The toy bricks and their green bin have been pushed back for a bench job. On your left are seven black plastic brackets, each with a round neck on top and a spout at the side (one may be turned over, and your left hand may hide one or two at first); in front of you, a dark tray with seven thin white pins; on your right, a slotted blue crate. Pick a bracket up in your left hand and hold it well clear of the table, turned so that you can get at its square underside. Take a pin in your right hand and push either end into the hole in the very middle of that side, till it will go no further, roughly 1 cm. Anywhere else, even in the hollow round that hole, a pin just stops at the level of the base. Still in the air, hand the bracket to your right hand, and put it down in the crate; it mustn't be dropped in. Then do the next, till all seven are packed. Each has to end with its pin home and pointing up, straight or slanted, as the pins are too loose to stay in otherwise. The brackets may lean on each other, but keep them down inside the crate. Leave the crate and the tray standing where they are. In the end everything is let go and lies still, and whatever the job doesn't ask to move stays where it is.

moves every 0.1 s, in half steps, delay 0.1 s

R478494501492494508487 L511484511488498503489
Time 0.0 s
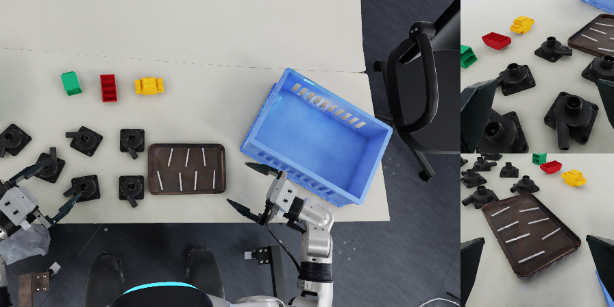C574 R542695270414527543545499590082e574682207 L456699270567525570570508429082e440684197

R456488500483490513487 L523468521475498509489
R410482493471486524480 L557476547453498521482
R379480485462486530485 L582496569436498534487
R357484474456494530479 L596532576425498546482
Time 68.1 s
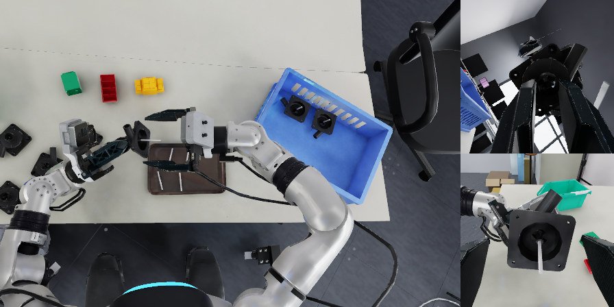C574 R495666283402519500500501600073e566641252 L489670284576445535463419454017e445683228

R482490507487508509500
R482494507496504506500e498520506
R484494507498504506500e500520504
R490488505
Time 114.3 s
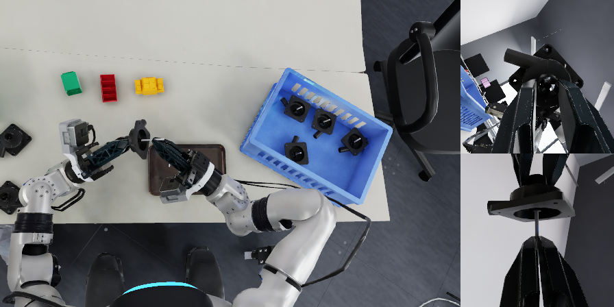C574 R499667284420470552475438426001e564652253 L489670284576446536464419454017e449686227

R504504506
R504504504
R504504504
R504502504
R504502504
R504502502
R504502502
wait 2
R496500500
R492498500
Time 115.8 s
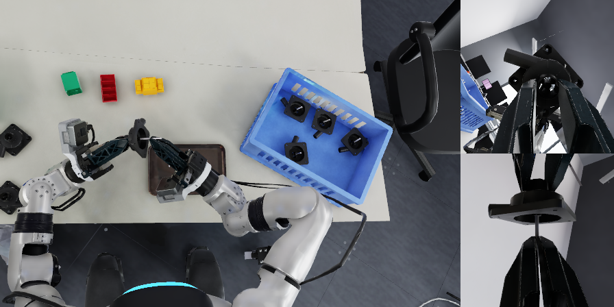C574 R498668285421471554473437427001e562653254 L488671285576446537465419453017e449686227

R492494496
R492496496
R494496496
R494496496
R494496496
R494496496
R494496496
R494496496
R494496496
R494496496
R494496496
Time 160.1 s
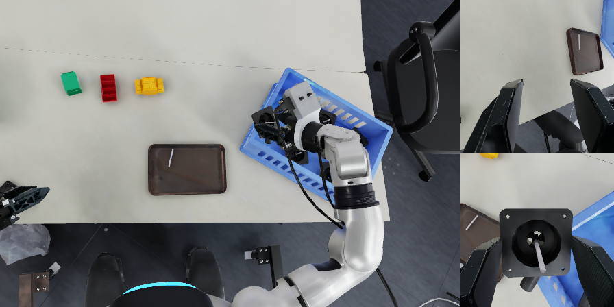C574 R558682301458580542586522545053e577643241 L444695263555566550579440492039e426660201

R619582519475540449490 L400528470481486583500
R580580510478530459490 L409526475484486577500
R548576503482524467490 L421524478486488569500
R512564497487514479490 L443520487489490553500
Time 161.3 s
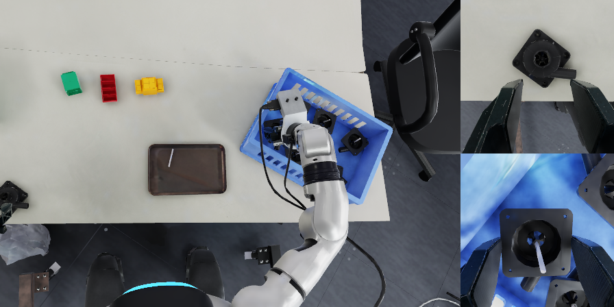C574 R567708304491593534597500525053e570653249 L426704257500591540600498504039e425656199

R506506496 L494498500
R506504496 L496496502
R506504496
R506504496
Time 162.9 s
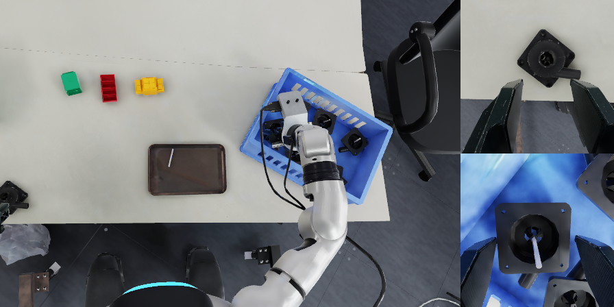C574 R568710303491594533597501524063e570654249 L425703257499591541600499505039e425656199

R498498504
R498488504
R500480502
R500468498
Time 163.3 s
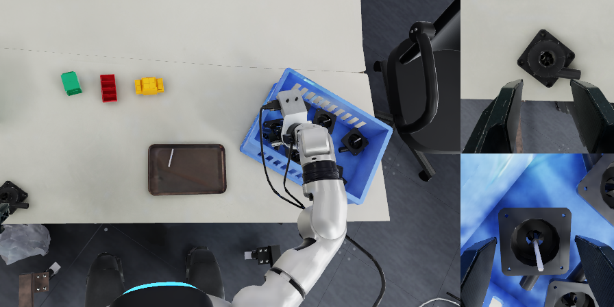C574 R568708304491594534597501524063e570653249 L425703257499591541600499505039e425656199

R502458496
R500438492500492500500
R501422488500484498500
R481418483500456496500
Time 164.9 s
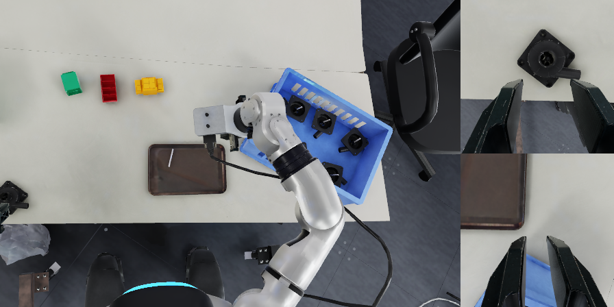C574 R529693295478597503474492596016e560643255 L425703257499591541600499505039e425656199

R431546488507416488500
R435552486507416486500
R441554487507416484500
R455552489507426486500
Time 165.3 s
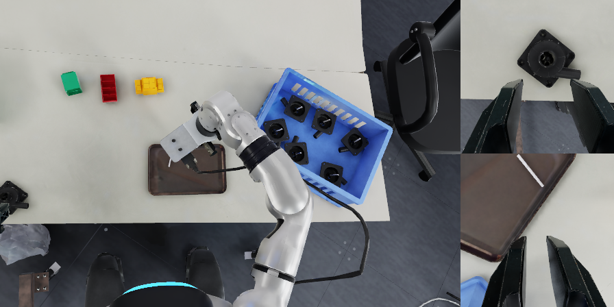C574 R515702293485599497428492569016e549649259 L425703257499591541600499505039e425656199

R466548492507436486500
R482538497505454490500
R490532497502464492500
R500518500502482496500
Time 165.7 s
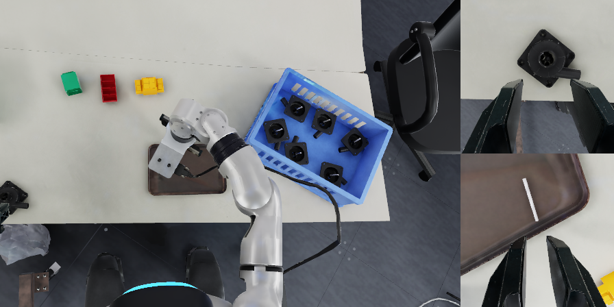C574 R509709292493600496409495540016e539653260 L425703257499591541600499505039e425656199

R504508500500492498500
R504504500
R500504498
hold
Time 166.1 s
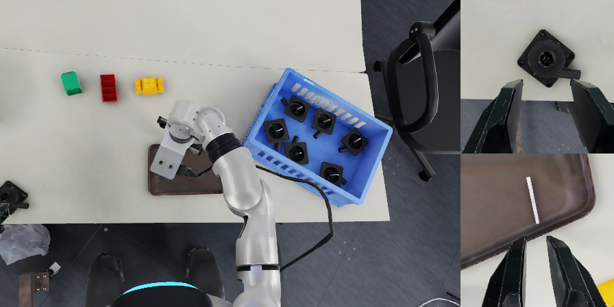C574 R510710292494600496407495537016e536654260 L425703257499591541600499505039e425656199

hold
hold
hold
hold
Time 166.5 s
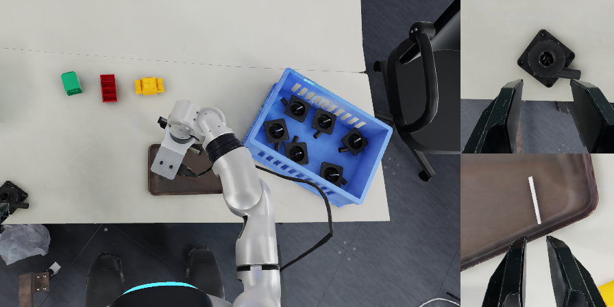C574 R510710292494600496407496537016e537655260 L425703257499591541600499505039e425656200

hold
R493510488 L500514508
R489520477500502500500 L501526518
R486524471 L503536520
R485524473 L501540514
R491524483 L500540508
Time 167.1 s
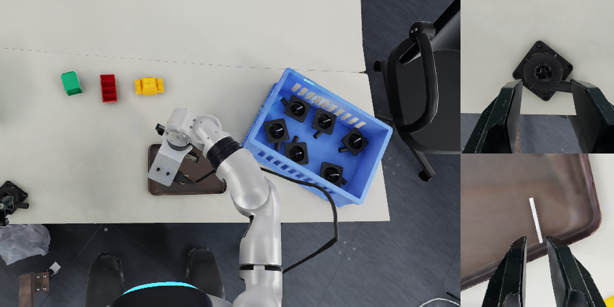C574 R508714287494600495408496538016e540655260 L426707261500591542600498505039e425658202

R496524494 L498540506
R500518502 L498532504
R498512504 L498522502
R500506504 L500514498
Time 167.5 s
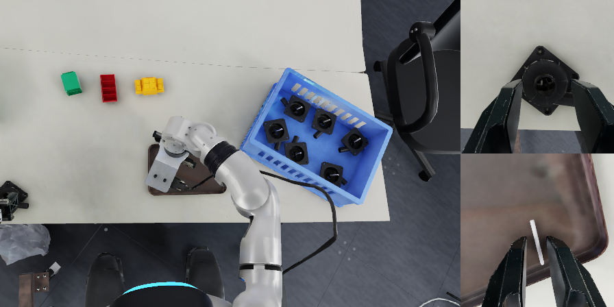C574 R508717286494600495407496537016e540657260 L426712262499591541600498505039e426660205

R502506504 L502508498
R502506502 L502506500
R502506502 L502504500
R502506502
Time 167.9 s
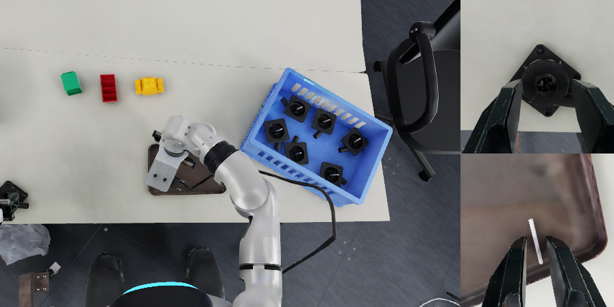C574 R507717286494600495407496537016e540657260 L426713262499591541600498505039e426660205

R502506502
R502504500
R502504500
R502504500
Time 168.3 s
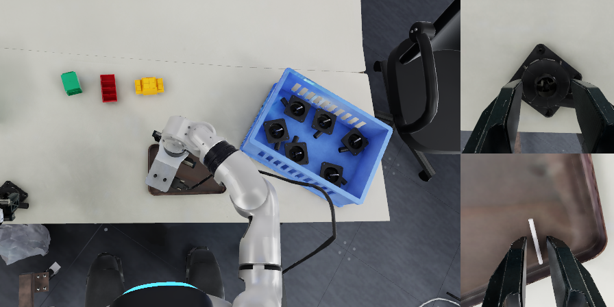C574 R507717286494600496407496537016e540657260 L426713262499591541600498505039e426660205

R502504502
R502506502
R502504500
R502504500
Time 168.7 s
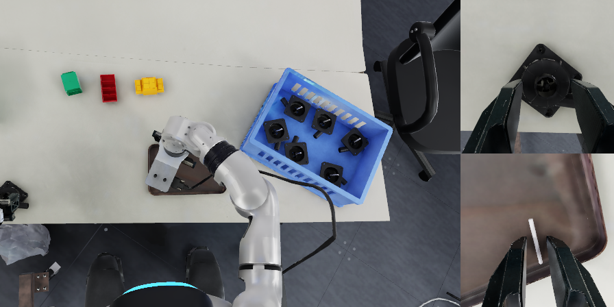C574 R507717286494600495407496537016e540657260 L426713262499591541600498505039e426660205

R502506500
R502506502
R502504500
R502504500500502500485
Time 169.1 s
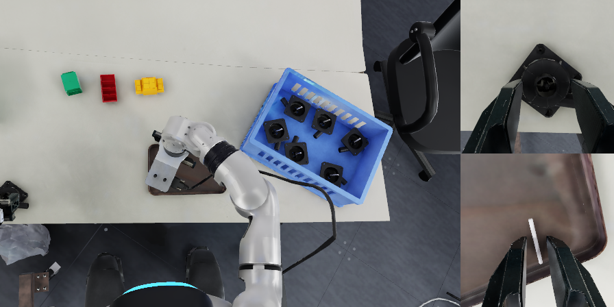C574 R507717286494600496407496537016e540657260 L426713262499591541600498505039e426660205

R502504500500502500485
R498506500
R498504498
R498504498
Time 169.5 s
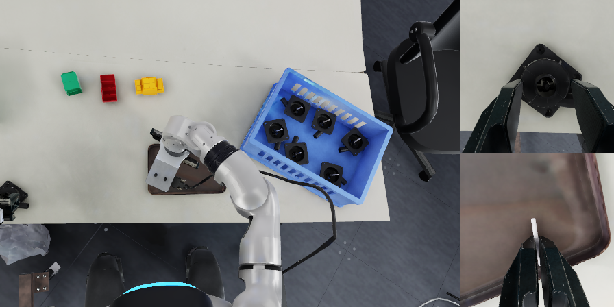C574 R508717287494600496408496538002e540657260 L426713262499591541600498505039e426660205

R498504498
R498504498
R498504498
R498500498
R498496498
R498496498
hold
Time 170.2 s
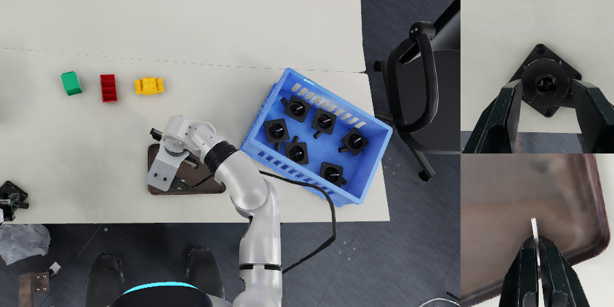C574 R508717287494600496408496538002e540657260 L426713262499591541600498505039e426660205

hold
hold
R502490498500510500499
R502484498500518500499
R500486496500542502499
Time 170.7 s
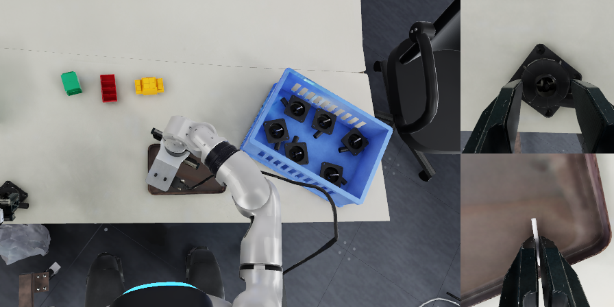C574 R509716287495600497410497543002e542656260 L426713262499591541600498505039e426660205

R496490494500560502499
R500494492500572502499
R501496490500574502499
R502494492500576502499
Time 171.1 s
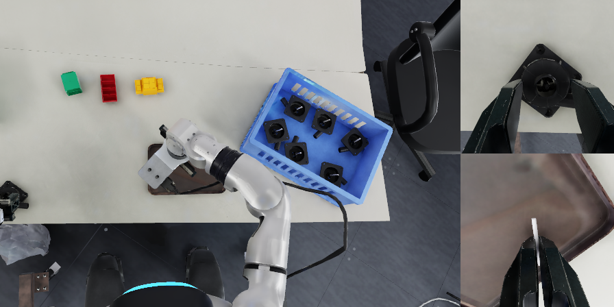C574 R510716285495600500433497574002e546656259 L426713262499591541600498505039e426660205

R500494494500576502499
R502496496500562502499
R500498496500546502499
R496502498500524502499
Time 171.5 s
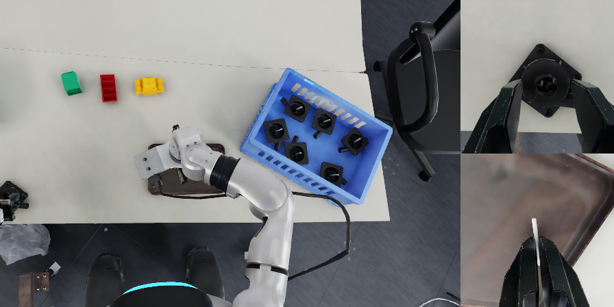C574 R511716284495600502463497593002e547656259 L426713262499591541600498505039e426660205

R496506500500510502499
R494504500500502504514
R496500502502502504514
R496498500500500502510
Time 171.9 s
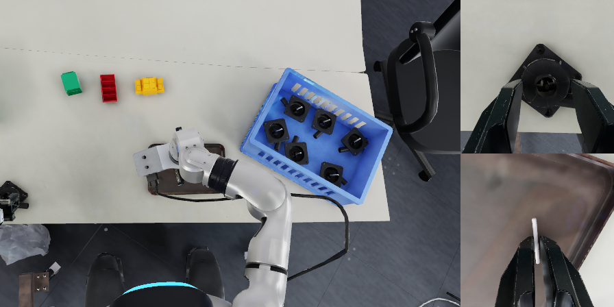C574 R511717284495600503470496595009e547657259 L426713262499591541600498505039e426660205

hold
hold
hold
hold
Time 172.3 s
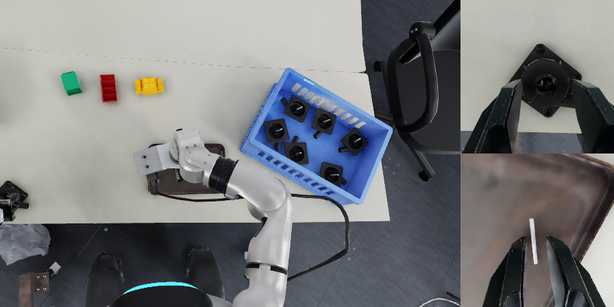C574 R511717284494600503470495595015e547657259 L426713262499591541600498505039e426660205

R496494498
R498488500
R502488502488500529500
R506488504479500559500
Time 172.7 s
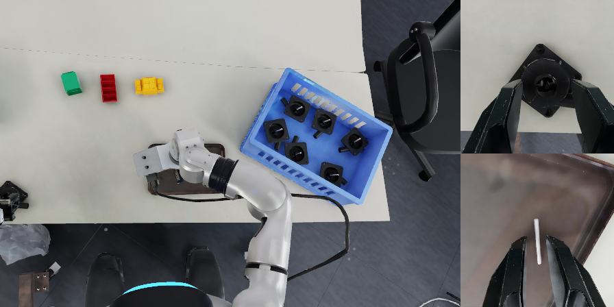C574 R511717283491600499470498595015e549659258 L426713262499591541600498505039e426660205

R506488504472498579500
R496484504471496585500
R494492506483496557500e509540482
R496500508496498528500
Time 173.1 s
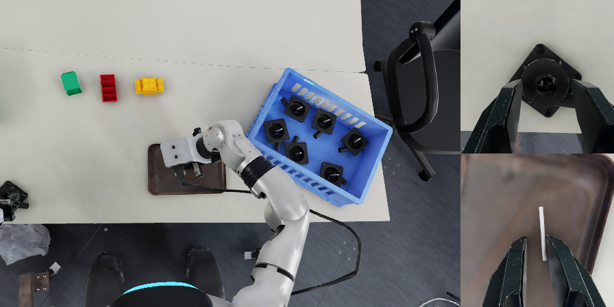C574 R513717283449584482471503596015e557664254 L426713262499591541600498505039e426660205

R498504508504498506500
R502506506
R504506504
R504506504
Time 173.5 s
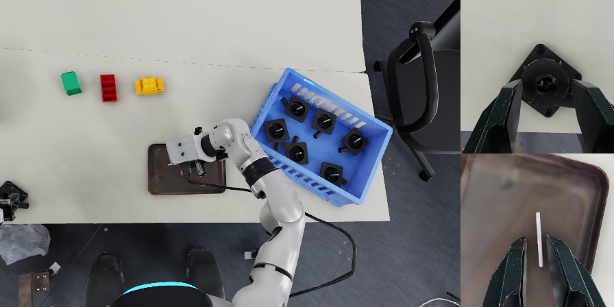C574 R512717284446582481469502595015e556666254 L426713262499591541600498505039e426660205

R504506502
R504504502
R504504502
R504506502
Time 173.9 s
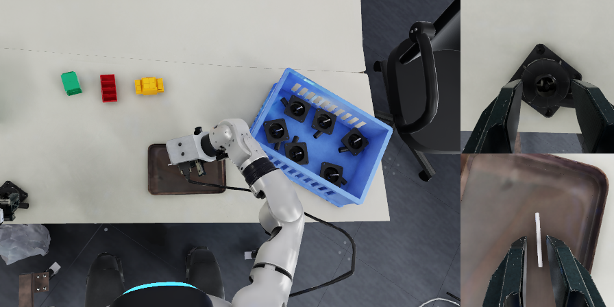C574 R512717284446582481469502595015e556666254 L426713262499591541600498505039e426660205

R504504502
R504504502
R504504502
R504504502
R504504502
R502504500
R502504500
R502504500500502498485 L500500500500502500460
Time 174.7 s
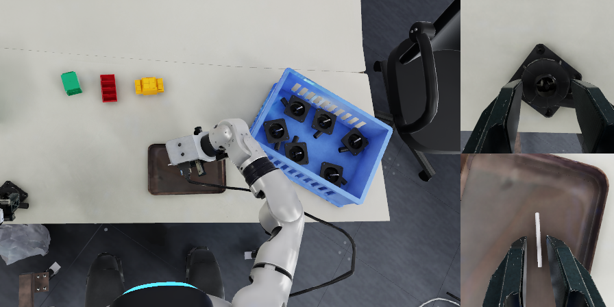C574 R512717284446582481469501595015e556666254 L426713262499591541600498505039e426660205

R504504502500502498485 L500500500500502500460
R506504496 L498500500500500502475
R506504494 L498500500500500502483
R504504494 L500500500500500500483
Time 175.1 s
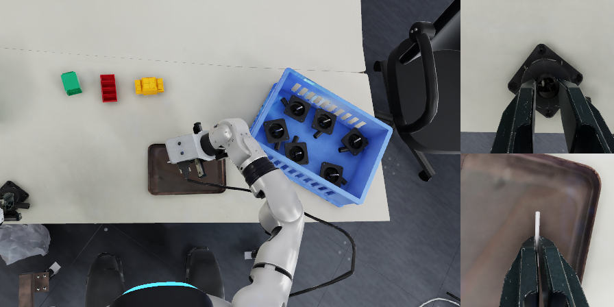C574 R512717285446583484470499595002e556666254 L426713262499591541600499504017e426660205

R504504496 L500500500500500500483
R504504496
R502502496
R498498494
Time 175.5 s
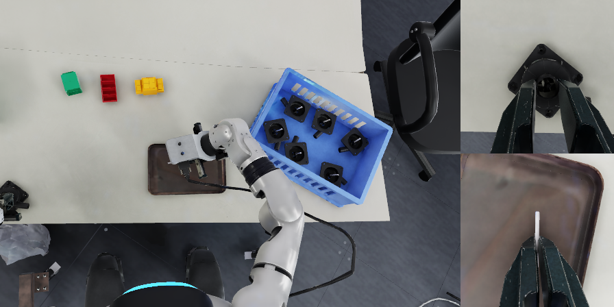C574 R512717284446583483470500595002e556666254 L426713262499591541600499504017e426660205

R496492492
R494482494 L500478500
R492472496 L500458500
R484452499518498507500 L523438511505504474490
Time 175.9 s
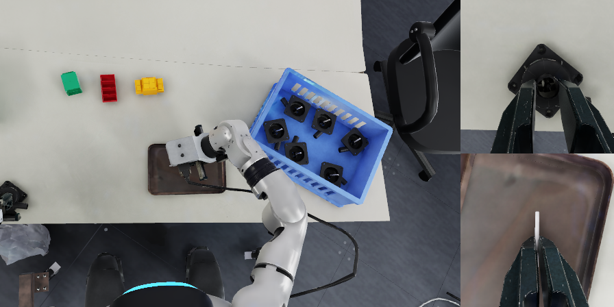C574 R513717282450584481470504595002e559664253 L426710262499592540600500504017e425659205

R476434503535494510500 L549432521511508447490
R468420504559488513500 L569438528516510431490
R466420506575484514500 L578444532520510427490
R469420510585482515500 L584448533522510427490
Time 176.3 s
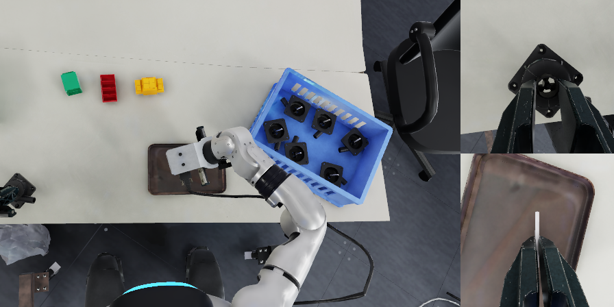C574 R513708282449586503467477591002e566660250 L436700266532583546594465497017e425657206

R469422510587482515500 L586450531522510425490
R471420510587482515500 L589452527520512425490
R475418511589480515500 L589452527520512425490
R475416511589480513500 L587454527520512427490
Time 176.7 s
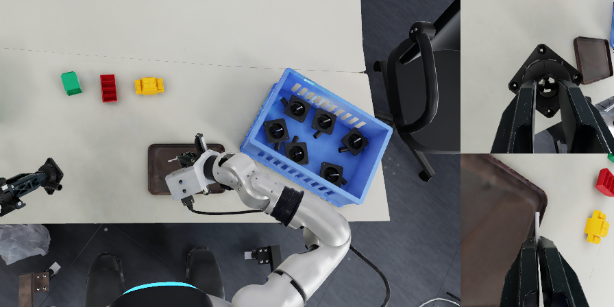C574 R511699284444576534462440570002e574657244 L449692271563557552573433486017e426662208

R477416509589480513500 L587454527520512427490
R478414505587482513500e520508471 L585452527520514427490
R482414503587482513500e516512473 L585452525520514427490
R482404505591482513500 L583452525520514427490e550568541
